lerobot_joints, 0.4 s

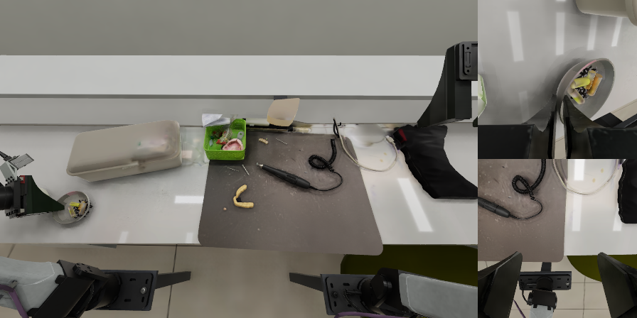R joints -12 85 109 -86 -5 -11, 276 -359 311, 48 -1 -88, 0 -100 1, 87. L joints 62 115 74 -65 35 59, 193 518 27, 39 -47 -79, 2 -86 51, 7. Camera 55 -5 558, 49 2 -87, 2 -100 -1
{"right_j1.pos": -11.7, "right_j2.pos": 85.1, "right_j3.pos": 109.3, "right_j4.pos": -86.0, "right_j5.pos": -4.8, "right_j6.pos": -10.7, "right_grip.pos": 100, "left_j1.pos": 61.6, "left_j2.pos": 115.1, "left_j3.pos": 73.7, "left_j4.pos": -64.6, "left_j5.pos": 34.6, "left_j6.pos": 59.4, "left_grip.pos": 8}

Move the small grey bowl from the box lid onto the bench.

{"right_j1.pos": -11.7, "right_j2.pos": 85.1, "right_j3.pos": 109.3, "right_j4.pos": -86.0, "right_j5.pos": -4.8, "right_j6.pos": -10.7, "right_grip.pos": 100, "left_j1.pos": 61.5, "left_j2.pos": 115.4, "left_j3.pos": 73.3, "left_j4.pos": -64.4, "left_j5.pos": 33.3, "left_j6.pos": 60.0, "left_grip.pos": 30}
